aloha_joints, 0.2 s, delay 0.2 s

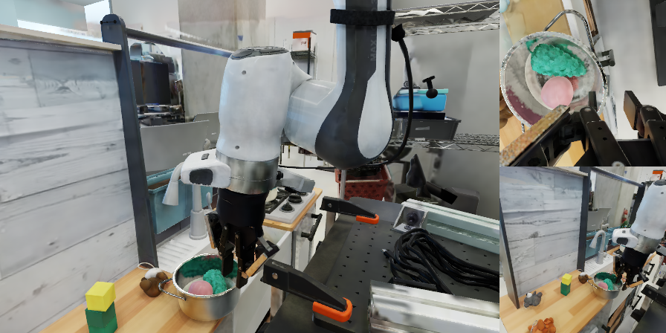R joints 23 38 -19 -138 -56 188 -14, 445 86 93, 17 -5 -98, -97 18 -18, 31. Camera 209 417 382, 51 -82 -25, -85 -53 0
[0.407, 0.671, -0.332, -2.416, -0.976, 3.289, -0.247, 0.35]

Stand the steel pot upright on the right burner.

[0.403, 0.658, -0.330, -2.428, -0.977, 3.285, -0.248, 0.35]
